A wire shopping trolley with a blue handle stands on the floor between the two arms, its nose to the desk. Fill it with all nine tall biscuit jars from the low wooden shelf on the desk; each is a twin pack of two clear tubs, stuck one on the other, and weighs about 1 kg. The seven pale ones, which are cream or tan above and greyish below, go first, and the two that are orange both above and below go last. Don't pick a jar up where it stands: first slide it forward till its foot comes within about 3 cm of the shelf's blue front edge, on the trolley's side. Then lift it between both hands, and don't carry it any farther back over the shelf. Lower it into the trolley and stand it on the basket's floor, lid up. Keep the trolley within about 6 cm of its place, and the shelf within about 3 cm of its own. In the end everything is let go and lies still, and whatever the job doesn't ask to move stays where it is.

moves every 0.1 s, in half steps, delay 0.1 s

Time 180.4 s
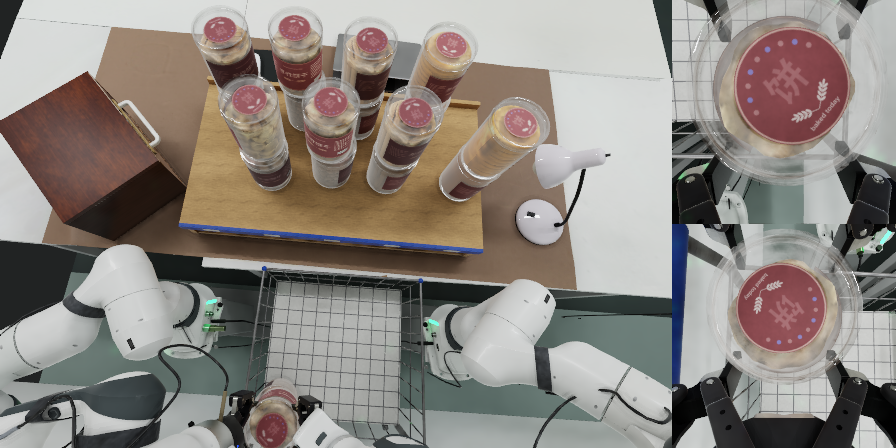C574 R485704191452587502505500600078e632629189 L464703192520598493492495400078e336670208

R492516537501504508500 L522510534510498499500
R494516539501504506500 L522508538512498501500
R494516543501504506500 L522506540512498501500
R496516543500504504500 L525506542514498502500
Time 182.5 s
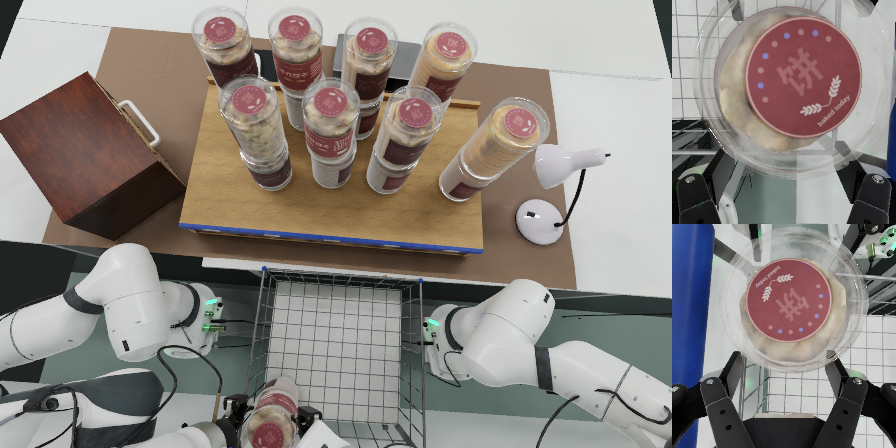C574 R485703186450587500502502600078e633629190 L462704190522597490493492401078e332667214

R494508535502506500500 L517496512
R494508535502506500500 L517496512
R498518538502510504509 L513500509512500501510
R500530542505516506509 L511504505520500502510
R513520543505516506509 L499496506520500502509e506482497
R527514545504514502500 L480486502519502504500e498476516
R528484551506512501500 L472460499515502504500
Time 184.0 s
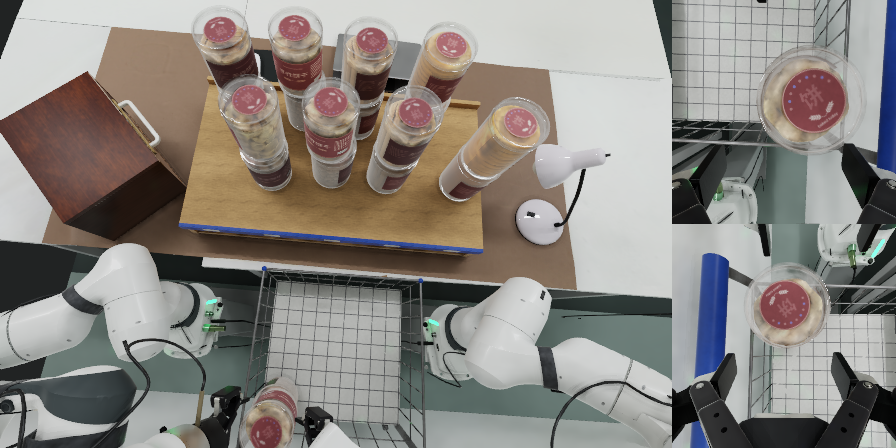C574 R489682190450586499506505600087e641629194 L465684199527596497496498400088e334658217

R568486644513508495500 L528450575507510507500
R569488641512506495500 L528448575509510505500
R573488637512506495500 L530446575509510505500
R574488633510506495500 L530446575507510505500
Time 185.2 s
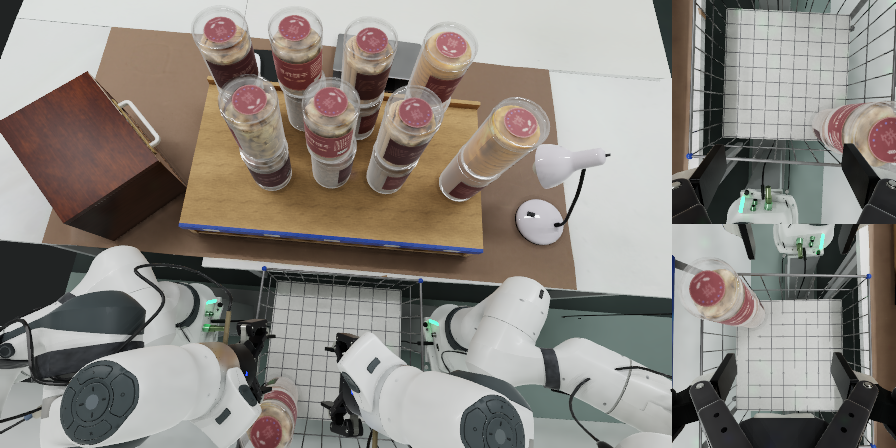C574 R503664224455589501507503600087e648631199 L478668229531595497497498400088e345643213

R562504590507506493500 L522456558507510505500
R562500590507504493500e514528480 L524454560505510506500
R564496592507504493500e510524481 L527452564507510505500
R569488599507502491500 L530446573507510505500
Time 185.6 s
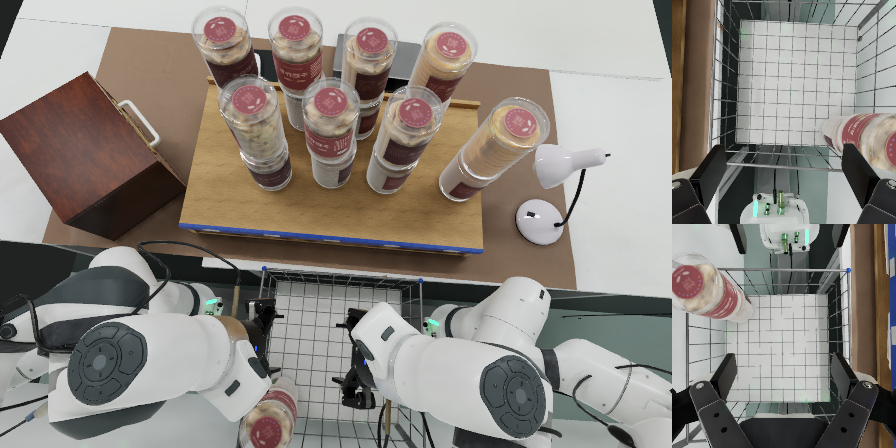C574 R508660235456590502509502600087e649631200 L483663238533594497497498400088e350638213

R561498578505502493500 L522456558507510507500
R560496576505502491500 L525456562505512508500
R561496580505502491500 L527452567507512505500
R566490590505502489500 L532446577507510505500
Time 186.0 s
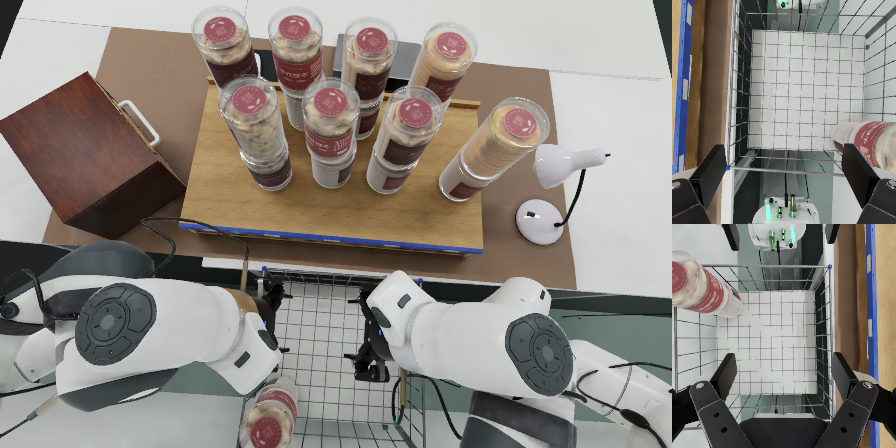C574 R513655245457590502509502600087e649630201 L487658247534594498497499400088e355632214

R556498572503500492500 L523456562505510506500
R556498571503500490500 L525454564505510506500
R554496575503500490500 L527452569505510506500
R557492584501500488500 L533446579507510505500
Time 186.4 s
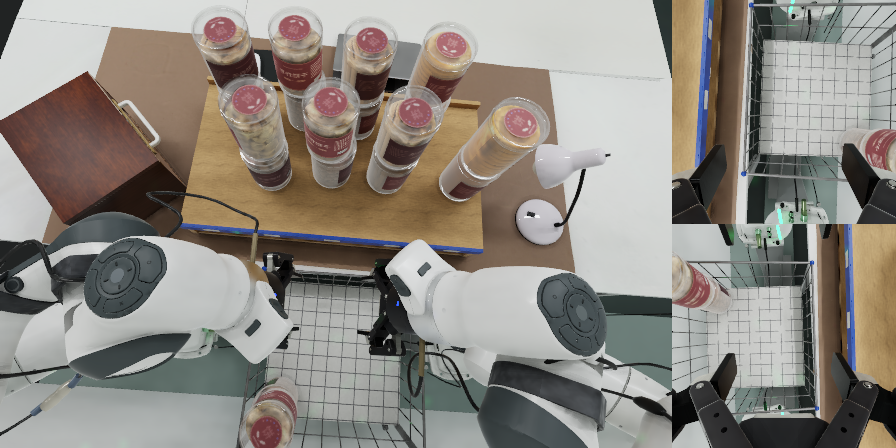C574 R519649255458591504510500599087e648629201 L491653256535593497497498400088e361626217

R547500567501498488500 L525454566507510505500
R546498570499498488500 L527454567505510506500
R546496572499498486500 L530452573505510506500
R553492581499498486500 L531446583507510505500
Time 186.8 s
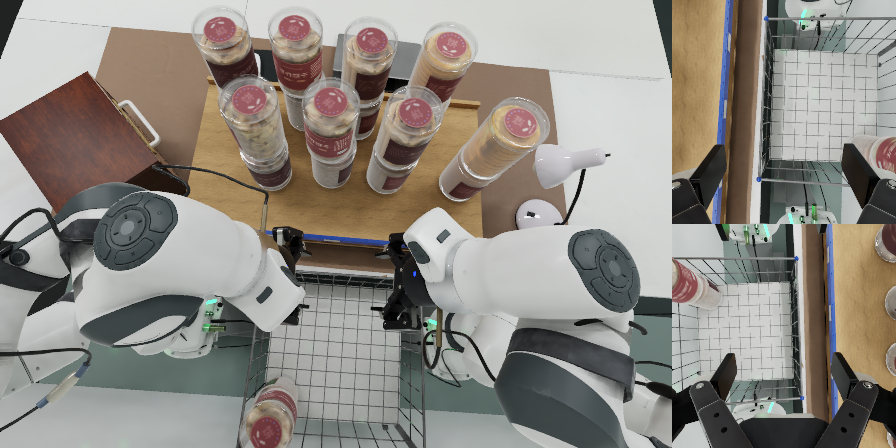C574 R524644265459591505511500599087e646627202 L496648265537593497497498400088e366621220

R545498564499496488500 L523454568507512505500
R545498566499496488500 L527454569507512505500
R547496567499496486500 L530454573505510506500
R554492577499498486500 L533448583506510503500
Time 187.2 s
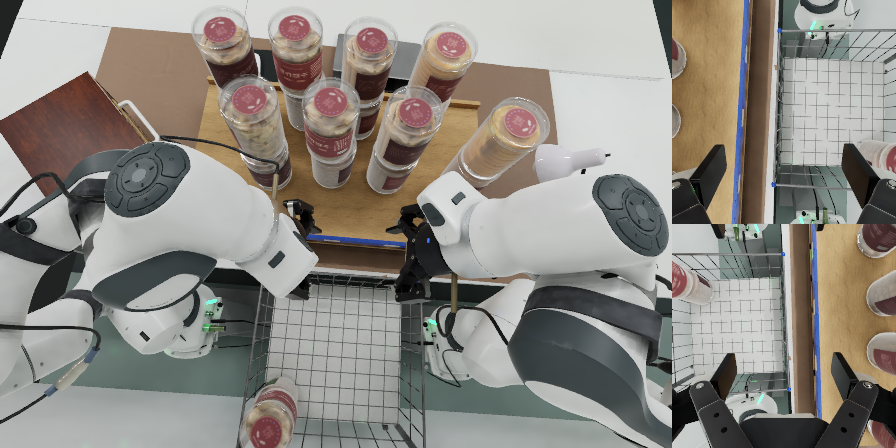C574 R529639275461592505511499599087e644623205 L500643274538592497496499400088e372616224

R547498559499496488500 L526456570507510505500
R547498563499496488500 L526458576505510506500
R551500567499496486500 L529460581505510506500
R556496576499496486500 L532456591506510503500
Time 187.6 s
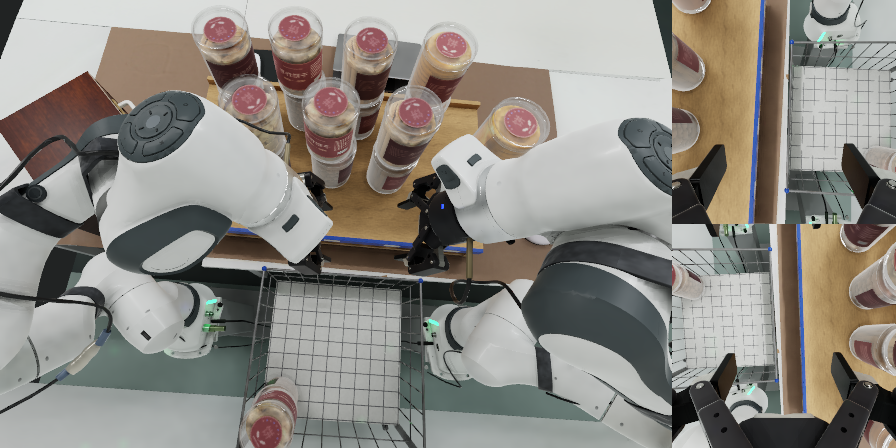C574 R533635285463593505511499599087e641619209 L505638284539592497496498400088e378612229

R549502559497496488500 L526464576507510505500
R549504561497496488500 L528466577507510505500
R551506565497496486500 L531468583506510503500
R558504574499496486500 L534466593506510503500
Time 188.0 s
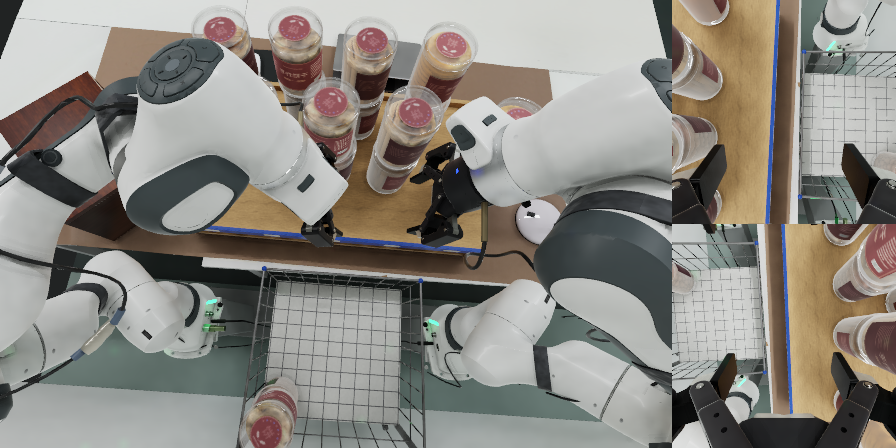C574 R538631295465594505512499599087e637616213 L510634294541591497496498400088e385609235

R551508559497496488500 L525470580506510503500
R551510561497494488500 L527474584504510504500
R553510565497494488500 L529476587506510503500
R560510572497494486500 L534474597506510503500
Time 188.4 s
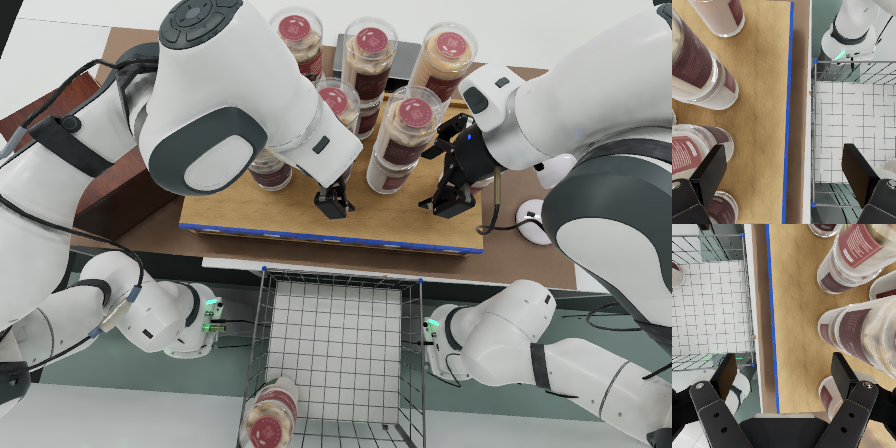C574 R543629306468595505512499599087e634613217 L515632304542591497496498400088e391606242

R550512555497494488500 L527478582506510503500
R551514559497494488500 L529482585506510503500
R553518563497494488500 L530484589506510503500
R560518572497494488500 L533484599506510503500
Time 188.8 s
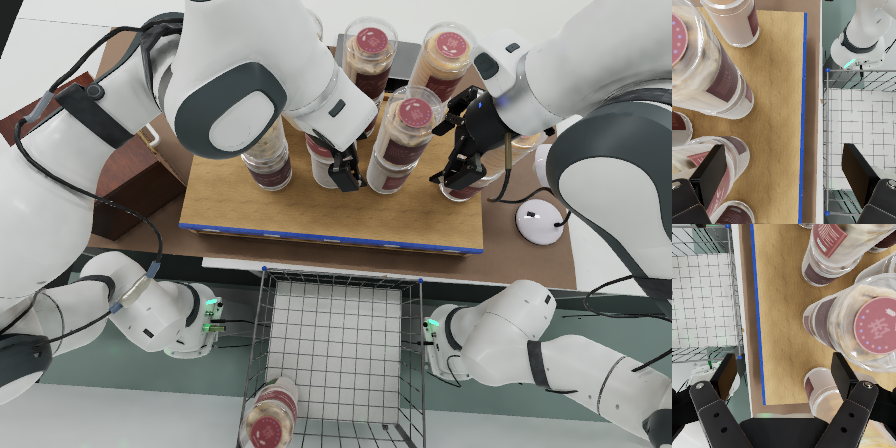C574 R548628317470595505512498599087e631610222 L520630314544590496496498400088e397605249

R554518555495494488500 L525486584506510503500
R554520557495494488500 L527488588506510503500
R554522559495494488500 L530490591506510503500
R557522562497494488500 L530490593508510503500
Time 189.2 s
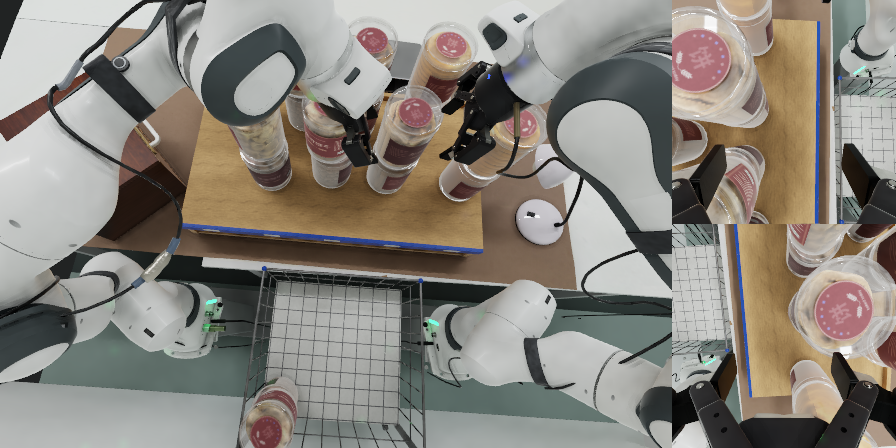C574 R554628327473596505512498599087e627607228 L525630325545589496496498400088e403604257

R554522553495494490500 L525492586506510503500
R549520545495494490500 L520492578506508503500
R544520534495494490500 L515492569506508503500
R541518526495494492500 L511490561508508503500
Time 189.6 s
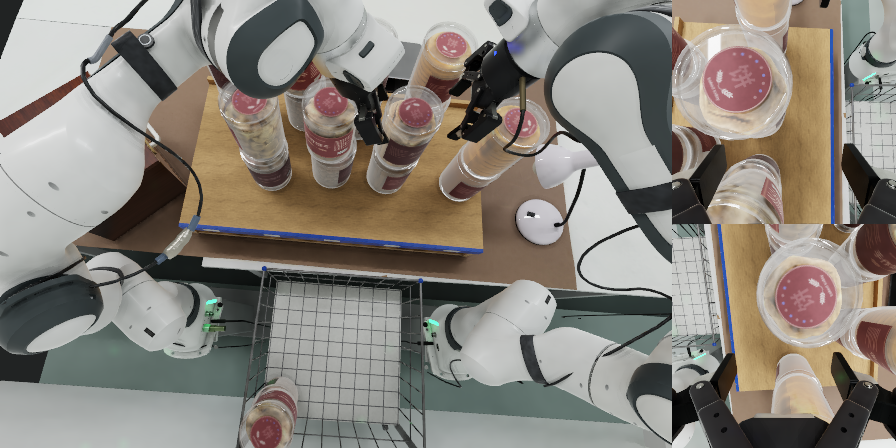C574 R558629337475597505513498599087e623605233 L530631334546589496496497400088e409605264

R540518520495494492500 L506488554508510503500
R540518514495494492500 L501488548508510503500
R537518510495494492500 L499488544509510505500
R535518506495494494500 L496490543509508505500
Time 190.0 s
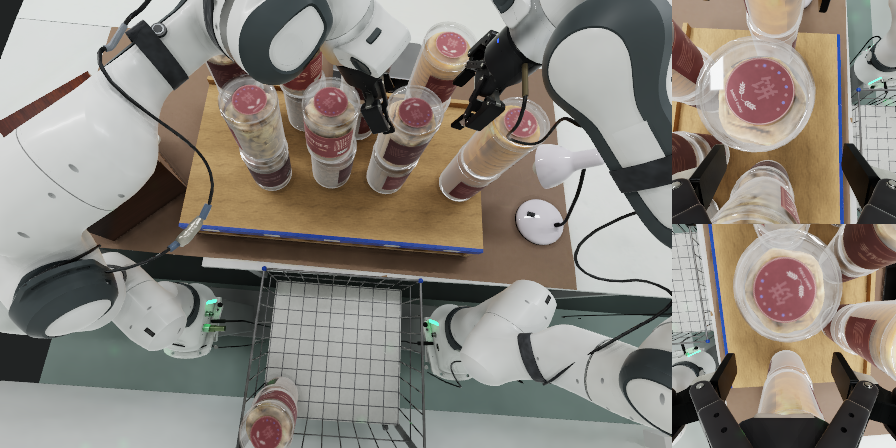C574 R560629342476597505513498599087e621604236 L533631339547588496495498400088e412606268

R535520506495494494500 L496492541507508505500
R535520506495494494500 L496492541507508505500
R534520502495494494500 L494494537507508505500
R530518497495494494500 L491494533507508505500
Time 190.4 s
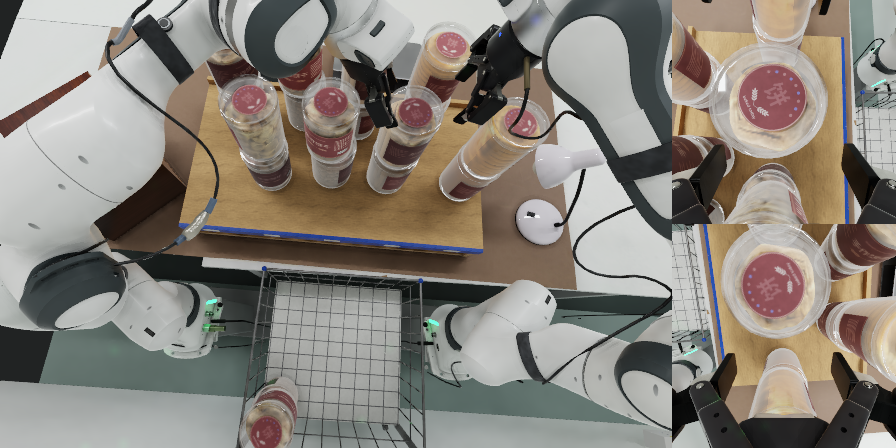C574 R562629345477597505513498599087e620604237 L534631342548588496496498400088e414607270

R527518493495492494500 L489492527507510505500
R527518489495492494500 L486492524507510505500
R527518487495494494500 L484492522507510507500
R527520487495494494500 L484492522507508507500
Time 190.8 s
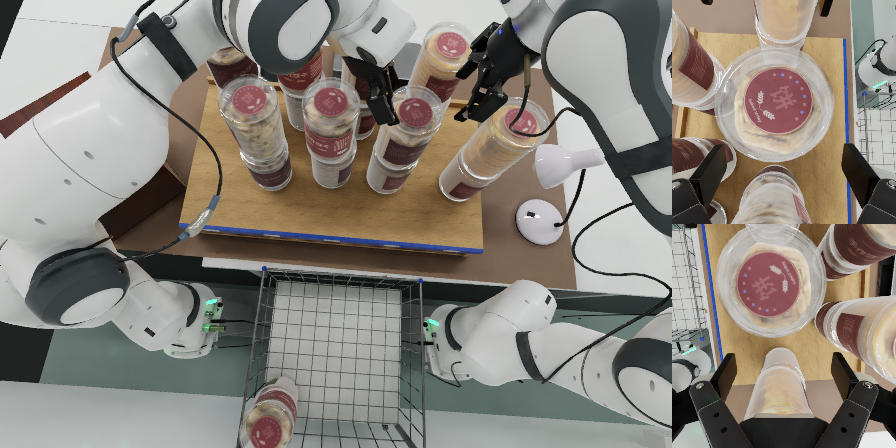C574 R562629346477597505513498599087e619604238 L535631343548588496495498400088e415607272

R523516490496494496500 L486492518505506506500
R513514493 L491494513504504504500
R505512493 L497496506
R500510496
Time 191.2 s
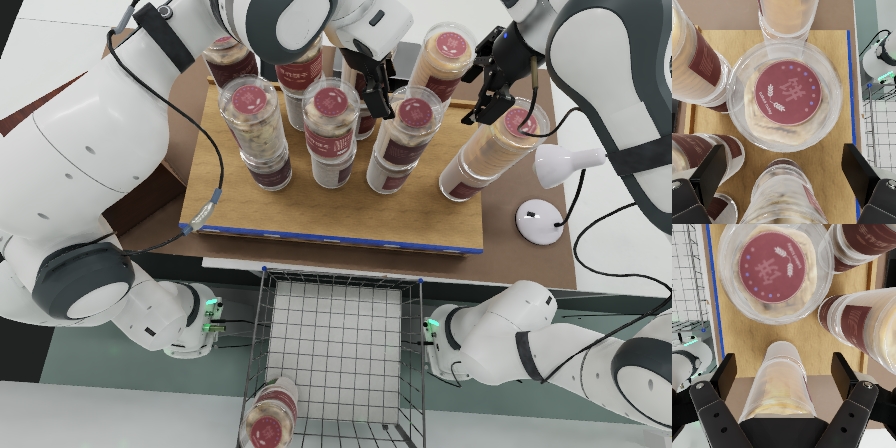C574 R565631345479598503510499599087e619604238 L533630346546589497492501400088e416608273

R498508496
R498504496 L500500496
L500500496
L500500496
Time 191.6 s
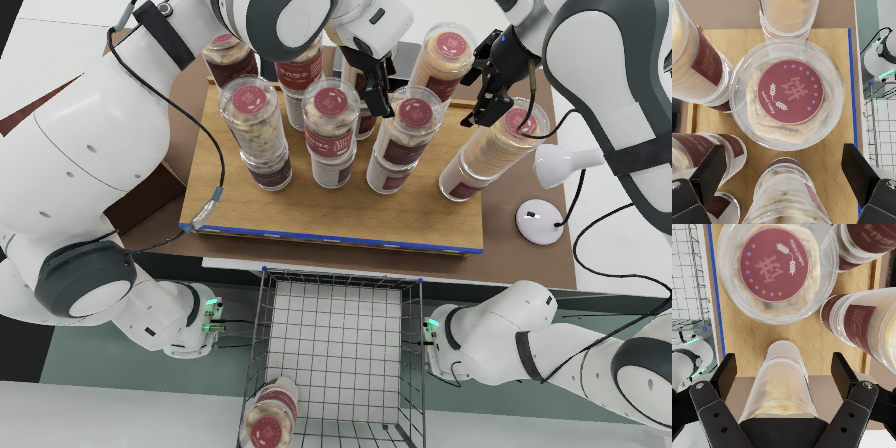C574 R566632345480598502510500600087e619604238 L533630346545589497492501400088e416608273

L500500496
L500500496
L500500496
L500500496
L500500496
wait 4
R487516491 L487528495498498500500
R474534485500496502500 L477554492
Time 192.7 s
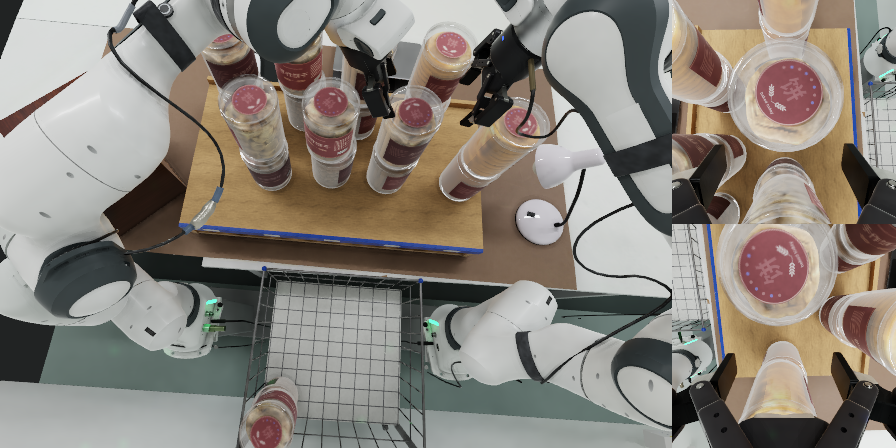C574 R565632345479598502509499600087e619604238 L533630346545589497492501400088e416608273

R472560487 L481580494
R477574488 L485586496
R487562491 L487566495
R485552494 L499550494
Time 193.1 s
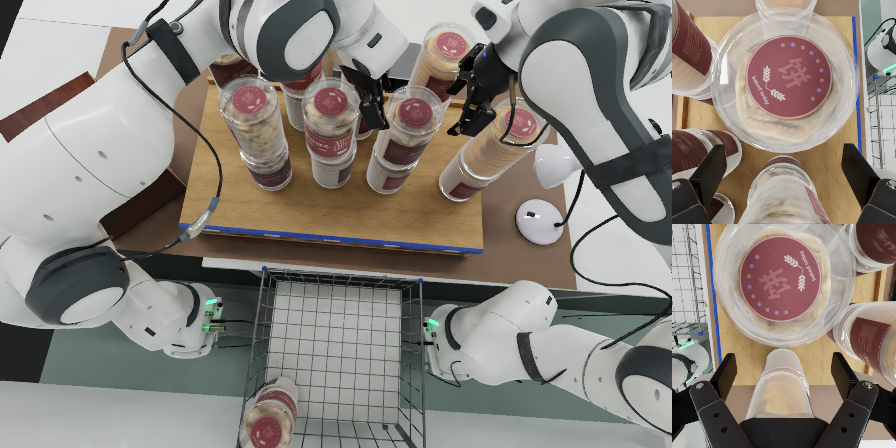C574 R561640344479598502507499600087e620604236 L532640346543590497492500400088e415607271

R483538496 L509536493497500494500
R480530498 L517528490497500494500
R484520498 L519520490497500494500
R482510500 L523510491497500492500
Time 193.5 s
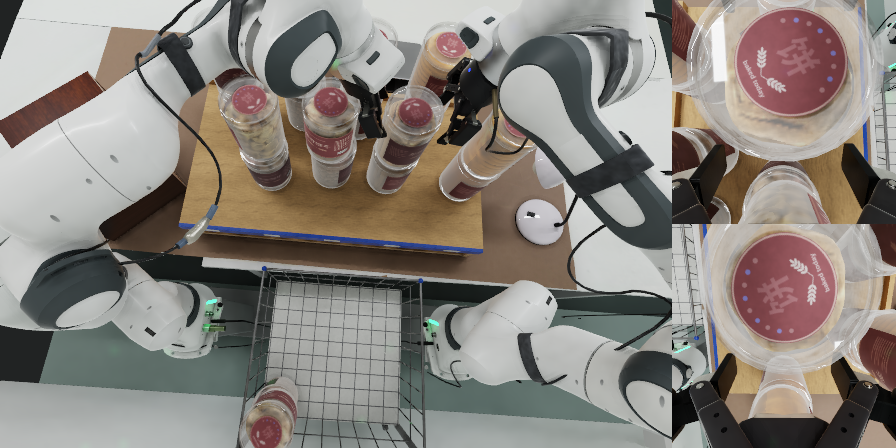C574 R559646343479598502506499600087e621605235 L533647346543590497493500400088e414607270

R480502500 L526504495497500492500
R478496500498506500500 L528500497497500494500
R476496503498506500500 L532500497497500494500
R474496505498506500500 L534500500497498494500
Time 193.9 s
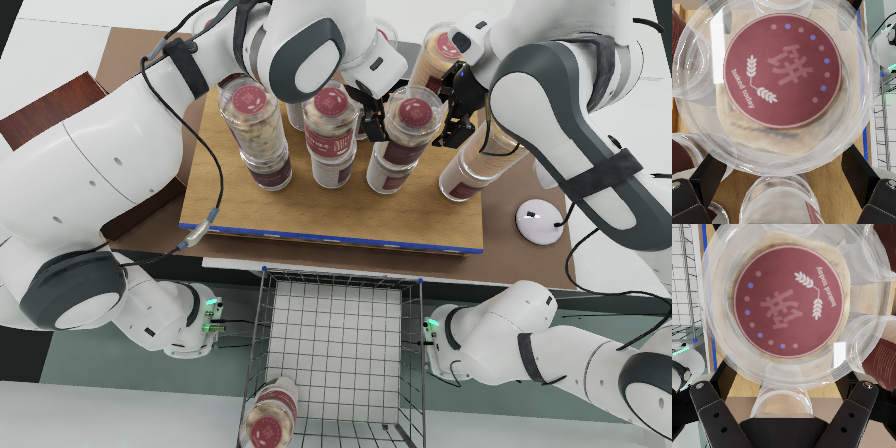C574 R557647343479598503505498600087e621605235 L534648344543590497492501400088e414607270

R473498507496506500500 L538500502495498494500
R475498507496506500500 L535500506495498494500
R477498507496506502500 L533500507495496494500
R477498509496506502500 L531500505495496494500
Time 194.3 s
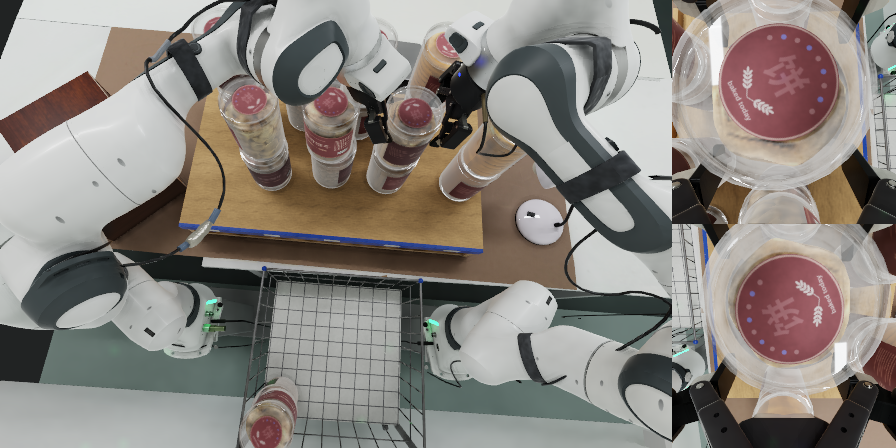C574 R555647343479598503506498600087e620605234 L536648344543590497491501400088e415607270

R477498509496506500500 L528498503496496496500
R479500506496504500500 L526498503496498496500
R479500506496504500500 L526498503496498496500
R479500506 L524498501496498496500
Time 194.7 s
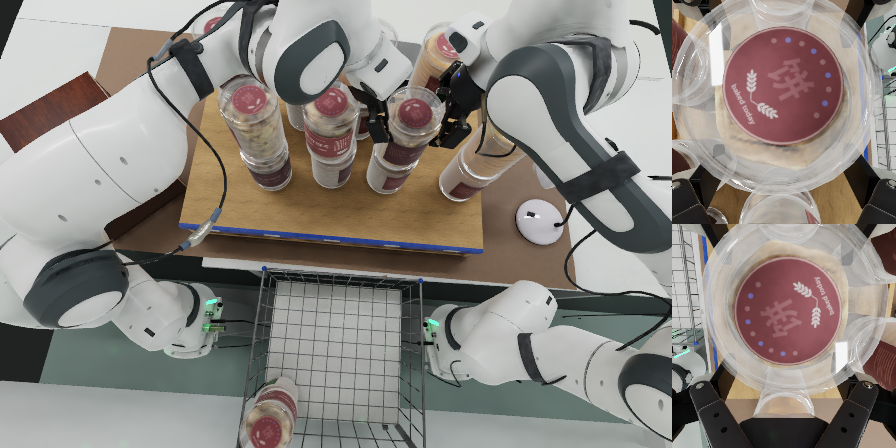C574 R555647343479598503507498600087e620605235 L537648344544590497491501400088e415607271

R481498508 L520498500
R485498506 L514498499
R486496503 L512498497
R488496499 L510498497
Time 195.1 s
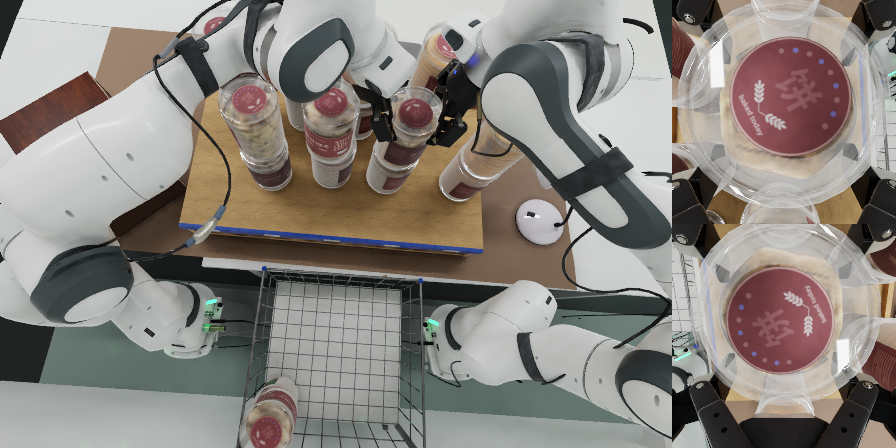C574 R554647344480598503509499600087e619604236 L538648345544590497493500400088e416608272

R490496497 L510498497
R491496495 L510498497
R491496495 L510498497
R491496495 L510498497
R491496495 L510498497
R491496495 L510498497
R491496495 L510498497
R491496495 L510498497
R491496495 L510498497
R491496495 L510498497
R489492495498498504491 L510494497500500496490
R489488495498498504491 L512490497500500496490
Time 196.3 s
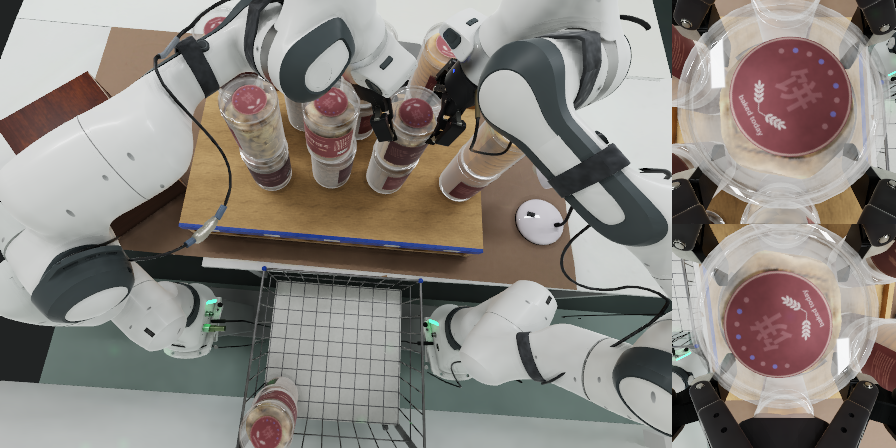C574 R554647344480598503509499600087e619604236 L538648345544590497493500400088e416608272

R488484485498498504491 L510486485498500496490
R487482473496498504490 L509484475
R485482449494498505490 L509484449496500496490
R482482425492498505490 L506484425494500497490
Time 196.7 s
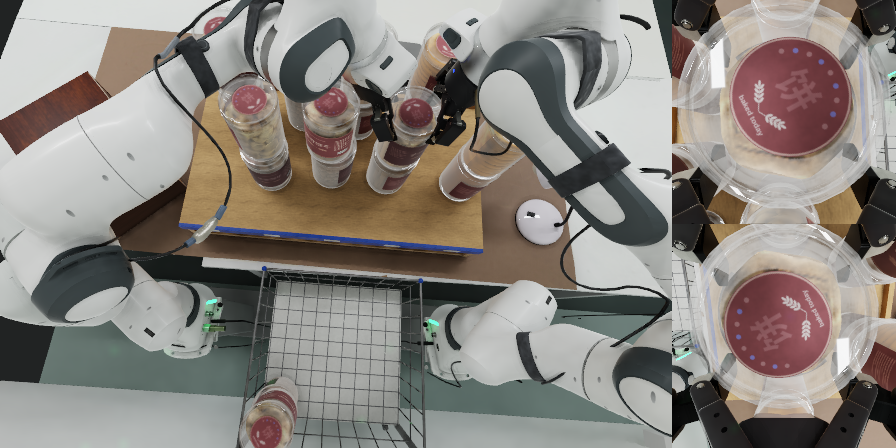C574 R554647344480598502509500600087e619604236 L538648345544590497493500400088e416608272

R479482400494498505490 L503484399494500497490
R475484380497500506490 L499484379496502496490
R474484384501500508490 L500484385497500494490
R473486380503500510490 L499484381499500492490
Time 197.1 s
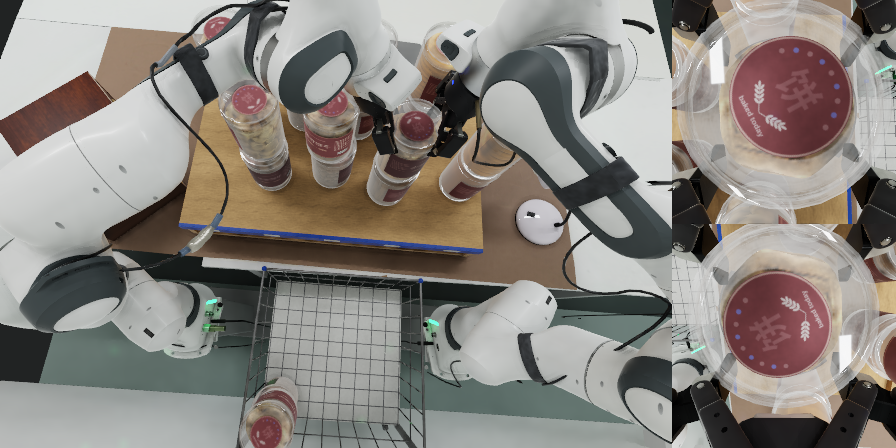C574 R554647335483599497508504600087e621605233 L538648336541591494493497400088e414607269

R473486380505500512490 L501484381501500490490
R474486390507500511490 L504484389501500488490
R474486388507500511490 L504484387501500488490
R474486386507500513490 L504484387501500486490
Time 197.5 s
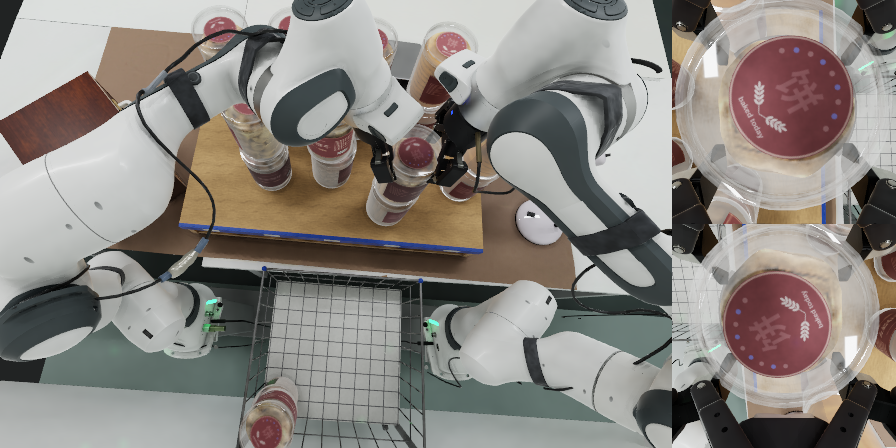C574 R553647321484599497509505600086e627608225 L536648321540592493492496400087e409605262

R473486400505500513490 L506484401501500486490
R471468415505500513490 L509466413501498486490
R468452427505498513490 L512448426501498486490
R463432432507498513490 L517428430501498486490
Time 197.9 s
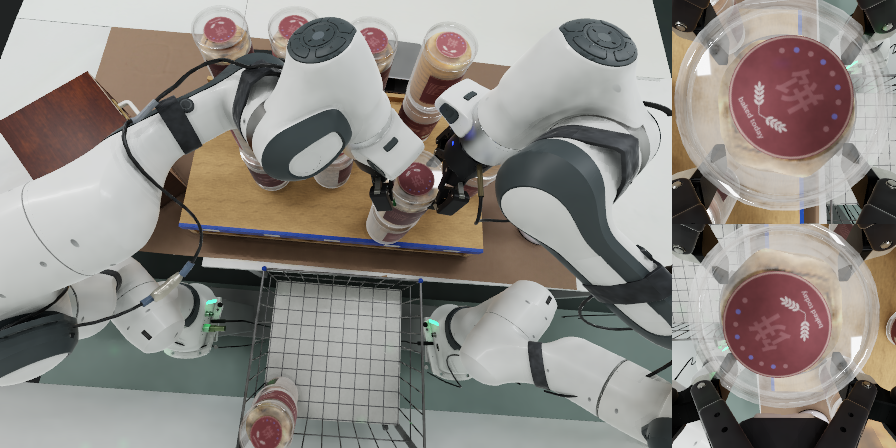C574 R552646308485599497509505600086e631611219 L536647309540592493492496400087e405605256

R457416432508500515490 L519412430501498486490
R451428419508500515490 L515424414501500488490
R448444405508500515490 L512440402503498488490
R449464415508500515490 L515460412503498488490
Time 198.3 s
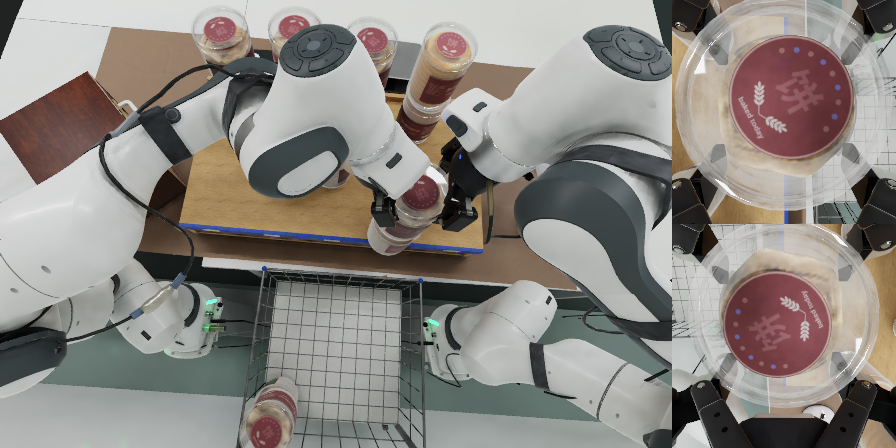C574 R551640299485599497509504600086e633613215 L535641300540592494492496400087e402605252

R448476411508498515490 L514472406502498486490
R446488407508498517490 L512482404502498486490
R447492415508500517490e527534455 L513488412502498486490
R446494409508500517490e529538453 L512490406502500486490
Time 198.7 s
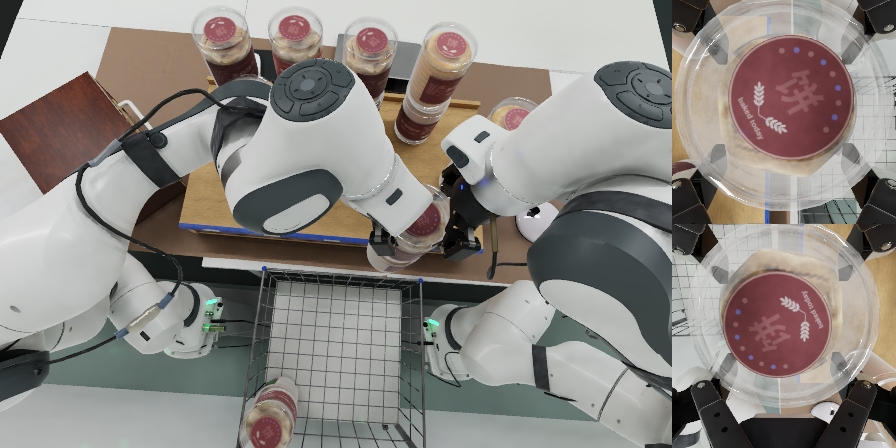C574 R550638287486599497508504600086e636616211 L533639288539592494492497400087e398605247

R446496405508500519490 L514490402502500484490
R449494413508500519490 L517488410500500484490
R448496411508500519490 L516490408500500482490
R448496409508500519490 L516490406500500482490
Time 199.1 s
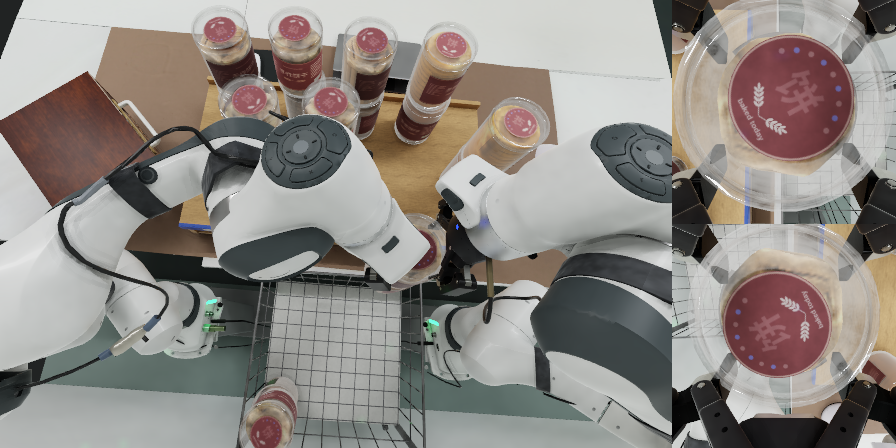C574 R548639274487599498508503600086e639620206 L531640275538593495492498400087e394606243

R449496415508500519490 L519490412500498480490
R449502413508498519490 L519496410500498480490
R451508413508498519490 L521502409500498480490
R451510419506500519490 L521504415500498480490
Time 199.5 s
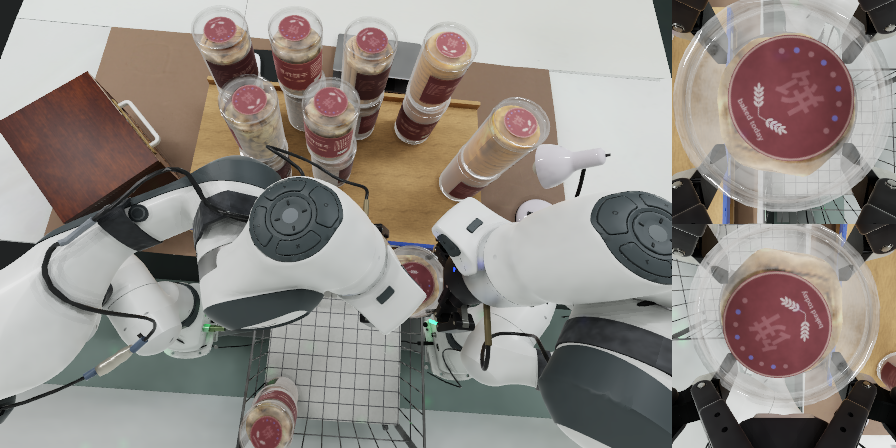C574 R546640260487599498508503600086e642624202 L529641261538593495493498400087e390607238

R451516419506500519490 L523510415500500482490
R453522420506500519490 L523516417500500482490
R454524426508500519490 L526518423502500482490
R454532428508500521490 L528524425502500480490
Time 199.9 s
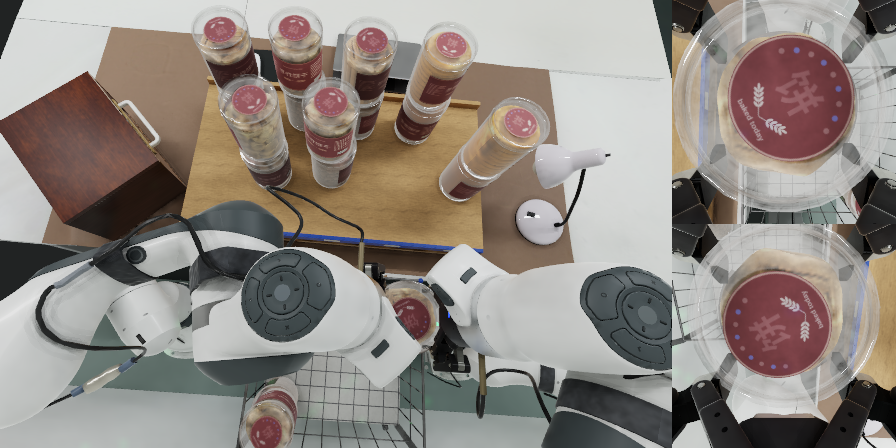C574 R545644247488599498508503600086e646629199 L528645247537593495493498400087e386609235

R454538430508500521490 L528530427502500480490
R455538438506500521490 L529530435500500480490
R455542440509500523490 L529532437500500480490
R454544443509502523490 L530534441502500482490
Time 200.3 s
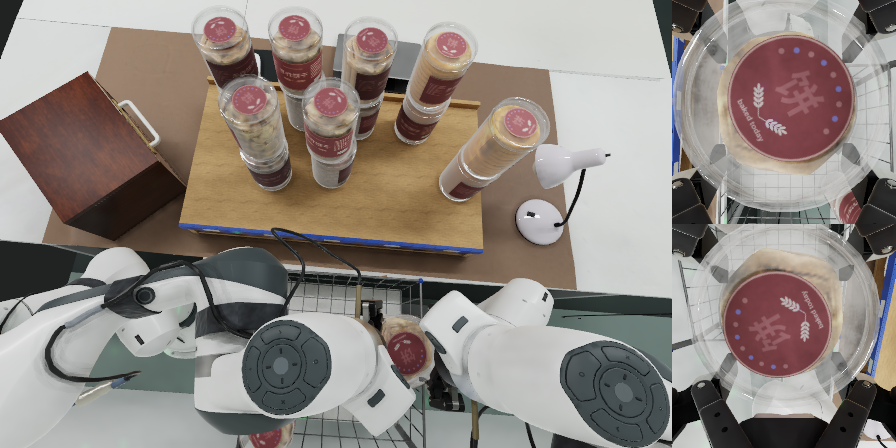C574 R545651233489599498507503600086e650636196 L528652234538592495493498400087e384610232

R454542449509502523490 L528532445502500482490
R452544449509502525490 L528534445502500482490
R451544451509502525490 L527534447502500482490
R451542457509502525490 L527532453502500482490
